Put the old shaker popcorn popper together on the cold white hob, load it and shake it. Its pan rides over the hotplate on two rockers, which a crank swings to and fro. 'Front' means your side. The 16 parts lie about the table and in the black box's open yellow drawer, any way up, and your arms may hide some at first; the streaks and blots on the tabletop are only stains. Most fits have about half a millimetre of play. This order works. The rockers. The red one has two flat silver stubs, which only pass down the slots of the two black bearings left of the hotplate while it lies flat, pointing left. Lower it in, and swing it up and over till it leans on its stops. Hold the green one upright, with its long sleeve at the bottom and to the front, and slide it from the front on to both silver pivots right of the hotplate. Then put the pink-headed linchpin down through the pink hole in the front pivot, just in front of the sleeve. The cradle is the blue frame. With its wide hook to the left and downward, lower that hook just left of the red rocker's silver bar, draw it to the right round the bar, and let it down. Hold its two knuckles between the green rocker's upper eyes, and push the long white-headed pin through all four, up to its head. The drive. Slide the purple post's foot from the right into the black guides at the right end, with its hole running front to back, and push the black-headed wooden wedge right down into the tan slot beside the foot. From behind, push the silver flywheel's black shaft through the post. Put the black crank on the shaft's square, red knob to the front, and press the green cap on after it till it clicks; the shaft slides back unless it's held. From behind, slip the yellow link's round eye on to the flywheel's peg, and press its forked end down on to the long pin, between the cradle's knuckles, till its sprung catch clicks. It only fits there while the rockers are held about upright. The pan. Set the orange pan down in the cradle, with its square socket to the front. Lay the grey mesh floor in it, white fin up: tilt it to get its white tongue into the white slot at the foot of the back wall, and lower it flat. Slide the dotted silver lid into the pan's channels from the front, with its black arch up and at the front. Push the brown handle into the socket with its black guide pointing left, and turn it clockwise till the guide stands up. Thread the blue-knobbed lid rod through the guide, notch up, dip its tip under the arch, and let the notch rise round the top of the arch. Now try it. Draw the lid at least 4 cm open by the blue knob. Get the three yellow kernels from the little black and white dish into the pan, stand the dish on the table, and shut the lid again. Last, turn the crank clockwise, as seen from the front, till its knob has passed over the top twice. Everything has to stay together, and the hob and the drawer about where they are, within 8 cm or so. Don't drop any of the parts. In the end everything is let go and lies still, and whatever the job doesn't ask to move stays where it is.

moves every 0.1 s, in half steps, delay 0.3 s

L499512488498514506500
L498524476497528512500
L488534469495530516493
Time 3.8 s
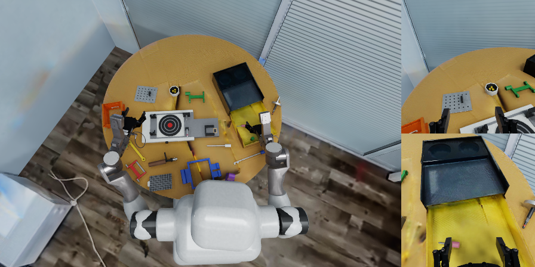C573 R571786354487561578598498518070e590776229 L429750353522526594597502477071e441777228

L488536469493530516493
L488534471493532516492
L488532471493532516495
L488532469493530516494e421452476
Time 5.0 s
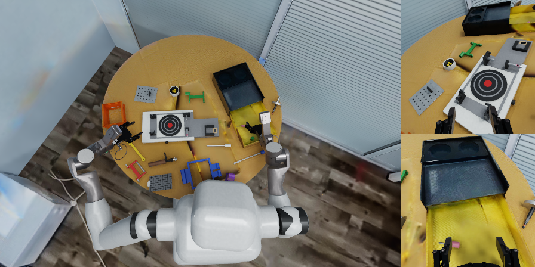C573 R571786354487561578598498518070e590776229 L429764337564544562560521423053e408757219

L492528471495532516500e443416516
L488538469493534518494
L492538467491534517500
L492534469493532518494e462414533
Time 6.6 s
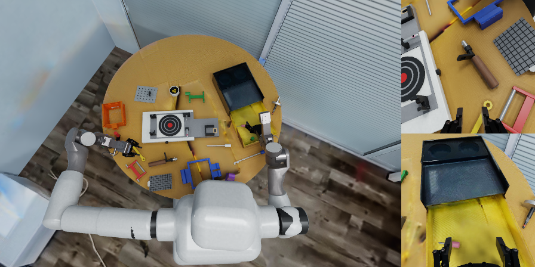C573 R571786354487561578598498518070e590776229 L428788313565575492469516406029e386713242

L462522465496538526500e509454543
L474516474497530518500
L493514479497522510500
L499510490498512506500
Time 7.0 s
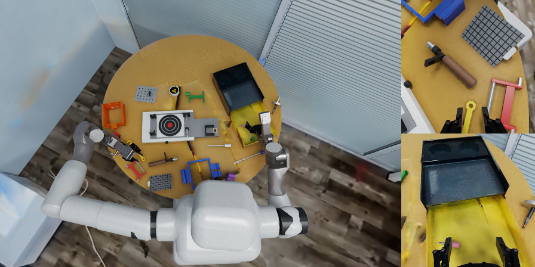C573 R571786354487561578598498518070e590776229 L425794306550582473444507418029e387706250

L501508492498510504500
L499510488498512506500
L497512486498512506500
L499510486498514504500
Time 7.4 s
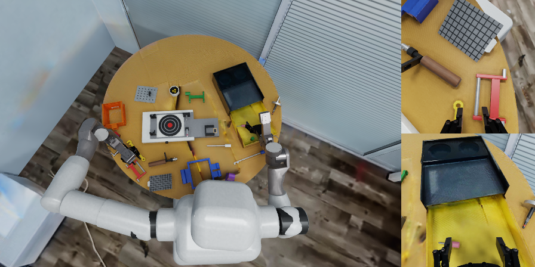C573 R571786354487561578598498518070e590776229 L423797303540585466433502426029e388703254

L499510486498514506500
L501510488498510504500
L502506494e503490508
Le504490506
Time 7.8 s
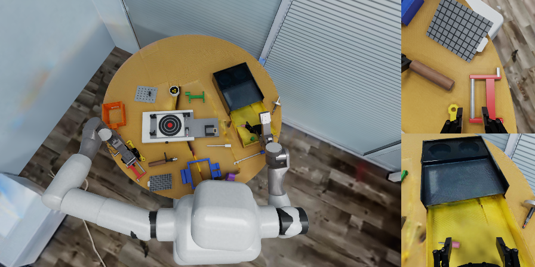C573 R571786354487561578598498518070e590776229 L422799301533586462427498432029e389703256

hold
hold
hold
hold
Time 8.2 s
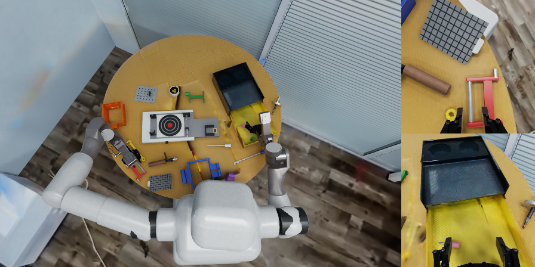C573 R571786354487561578598498518070e590776229 L423800299531586460424497435029e390702258

L502512496502500500492
L504524494504500500492
L505526488502500500495
L505516492
L504512494
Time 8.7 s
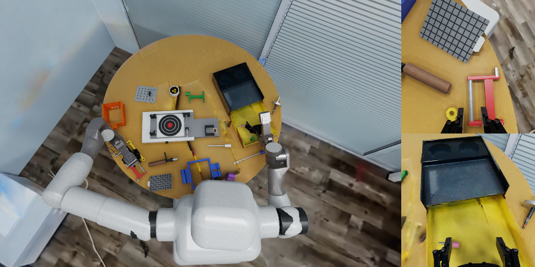C573 R571786354487561578598498518070e590776229 L423801300531587461424498435024e390702258

L504514494
L505514492
L505512492
L507512492500502500492
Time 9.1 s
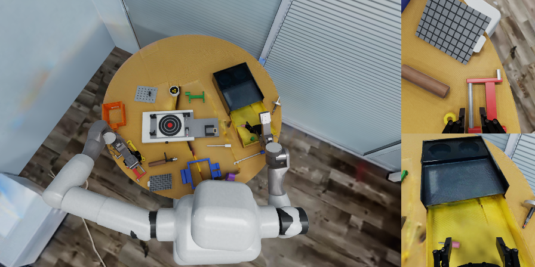C573 R571786354487561578598498518070e590776229 L423804299531587462425498434021e389703257

L507514492500502500492
L504510494500500500494
L502504496500500500485
L500502498500500500486
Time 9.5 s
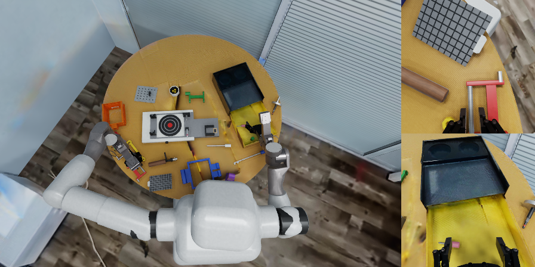C573 R571786354487561578598498518070e590776229 L424807298531587462424498435017e390704258

L500500498500500500493
L500500498500500500493
L500500498500500500494
hold
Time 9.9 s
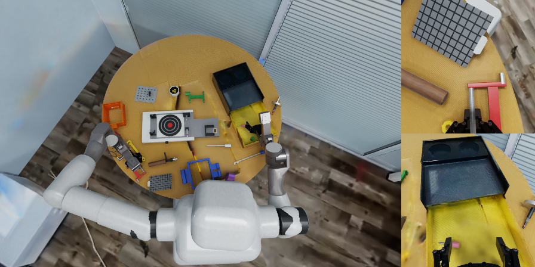C573 R571786354487561578598498518070e590776229 L424808297531587462424499435007e389704257

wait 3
L500484502500498498494
L500466504500496496494
L501462512503490490494
L503466516505484484494
L499476518507476480494
L498482522508472478494
L498486524508470478494
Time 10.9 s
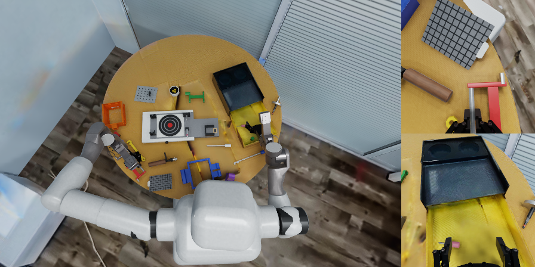C573 R571786354487561578598498518070e590776229 L425802298537586464428503431007e388704254

L498488524508470478494
L498490522506470476494
L497492520506470476494
L495494520504468478494
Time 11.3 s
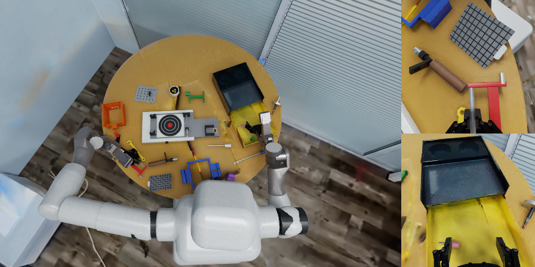C573 R571786354487561578598498518070e590776229 L426798302554581476441515420007e387705249

L495494518501468480494
L497494518501468480494
L497494520503468480494e496512472
L497496518501466480494
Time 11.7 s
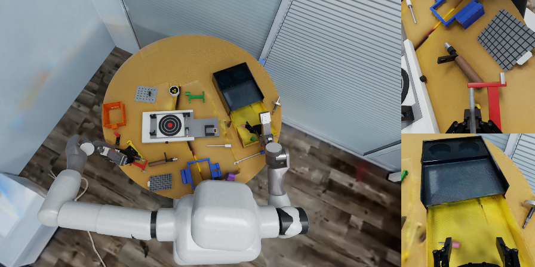C573 R571786354487561578598498518070e590776229 L426795307572569495466528410007e386706244

L497494520501466480494
L499496518499466482494
L501496518497466482494
L501496518497468482494
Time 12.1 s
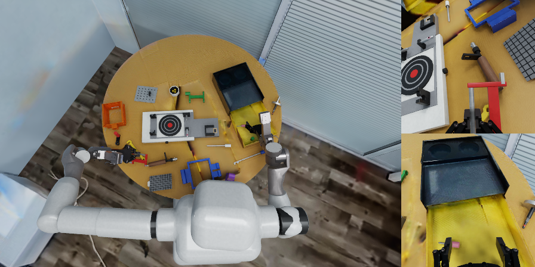C573 R571786354487561578598498518070e590776229 L426793312580558514493533406007e385708239

L501496518497468484494
L501496518495466486494
L503494518495464484494
L503494520495466484494
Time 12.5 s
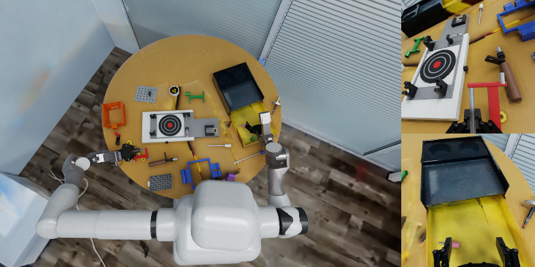C573 R571786354487561578598498518070e590776229 L426792317581549532517532407007e385708235

L503496518493466485494
L503496520493466487494
L505494520491466487494
L504494522491466489494
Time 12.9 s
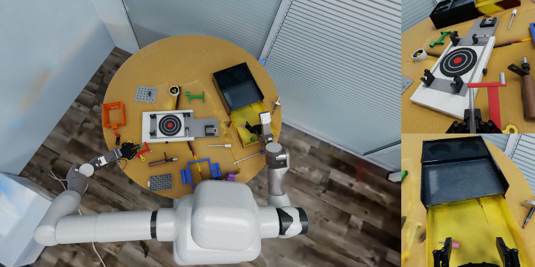C573 R571786354487561578598498518070e590776229 L426791322576541550543526414007e385708230

L504494522491466489494
L504492524489466489494
L504492524487466491494
L504490528486466493494e501488492
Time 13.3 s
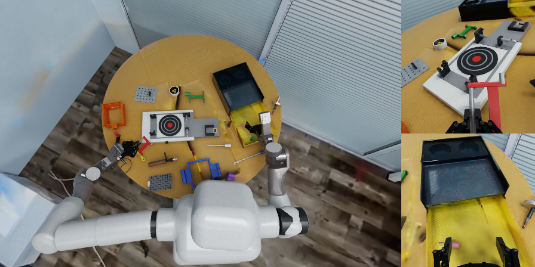C573 R571786354487561578598498518070e590776229 L426790327562539568568516428007e386707224

L506488528486468493494e500488498
L508496523482470495494
L508496525480470497494
L508492529480470499494
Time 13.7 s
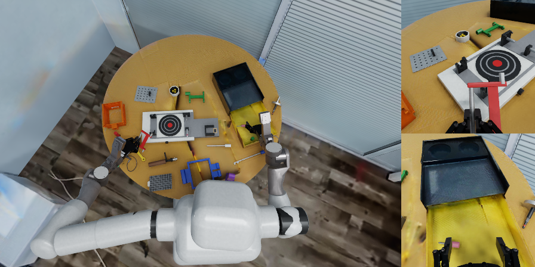C573 R571786354487561578598498518070e590776229 L425789333545544578585505448007e386706221

L510488533480472499494
L510490533480474501494
L508490535478476502494
L510492535476478502494
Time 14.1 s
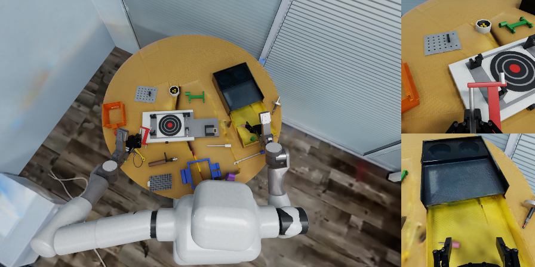C573 R571786354487561578598498518070e590776229 L425790338527556578595497469007e386706223

L509490539476478504494
L507492537477482506494
L504492534479488507494
L500494528484490505494
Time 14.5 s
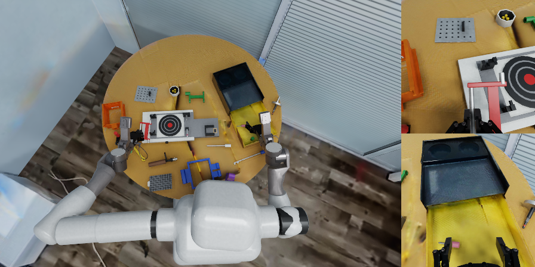C573 R571786354487561578598498518070e590776229 L425790343512570570599494489007e385707231

L499494520492494503494
L501498516492494501494
L499502516488492503494
L499498520488494505494
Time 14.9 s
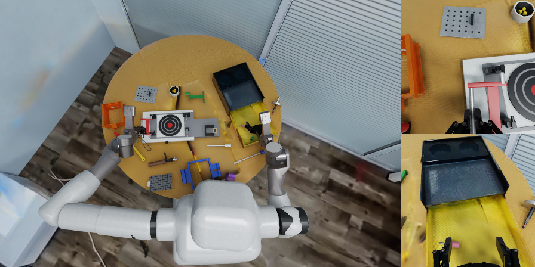C573 R571786354487561578598498518070e590776229 L426790348503580560600497498007e386708244

L499498520488494505494
L499498518490494503494
L499496514
L497496508e500508502
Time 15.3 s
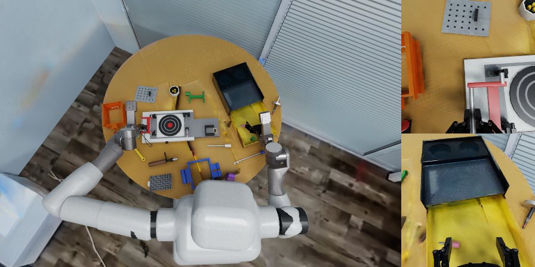C573 R571786354487561578598498518070e590776229 L426790349500585553600499503007e387707250

Le500510498
hold
L496502500
L496500500
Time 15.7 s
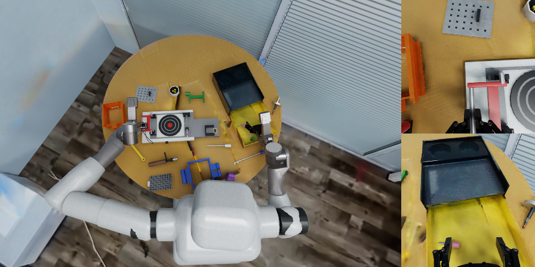C573 R571786354487561578598498518070e590776229 L426790352497587549600500505007e388708254

L496500502
hold
hold
L497506508508500501494
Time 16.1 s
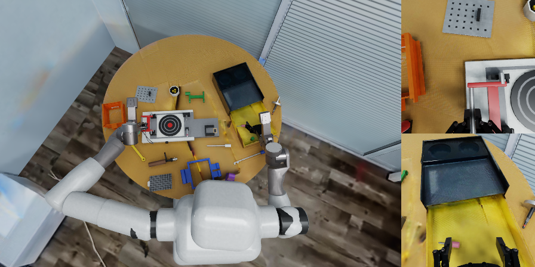C573 R571786354487561578598498518070e590776229 L426790351497587549600500505007e388708254

L495512512514498499493
L498520500508498499493
L500520494
L502514496
L502510496
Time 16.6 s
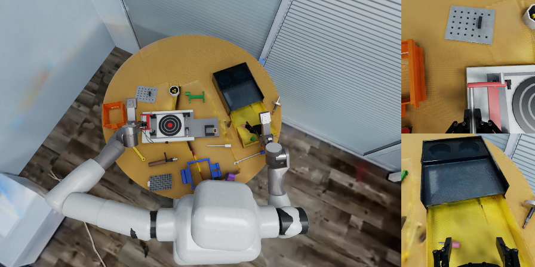C573 R571786354487561578598498518070e590776229 L425790354497584555600500506007e388709253

L500508494
L500506494
L500508494492500499493
L500510496484500499493
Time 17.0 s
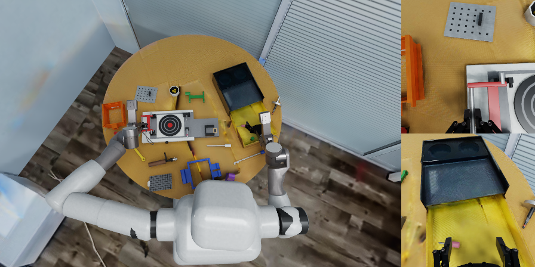C573 R571786354487561578598498518070e590776229 L425793353497583555600500506007e388709253

L498510502488500499493
L500512504
L498508502
L498504500
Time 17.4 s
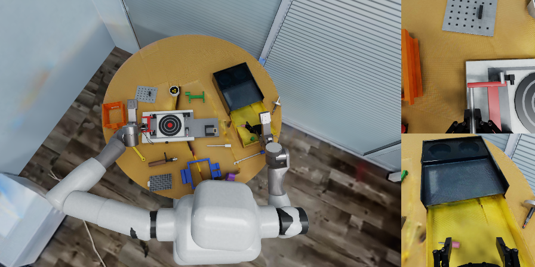C573 R571786354487561578598498518070e590776229 L426795352498587550600499506007e389709255

hold
hold
L498506500
L498510500
